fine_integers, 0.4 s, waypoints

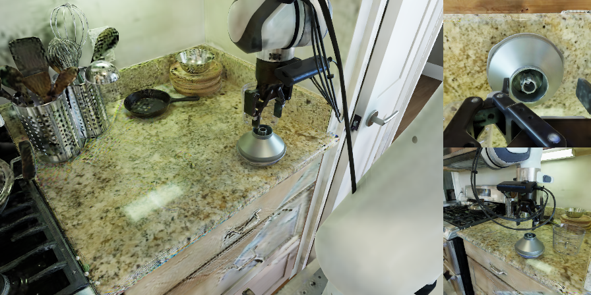R 402 -181 132, -3 2 -100, -3 100 2, 75. Camera -53 316 580, 62 -48 -63, -61 -79 0
40206,-18106,13179,448,-31161,-375,7464

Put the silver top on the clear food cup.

40542,-18822,13027,192,-31316,70,7368
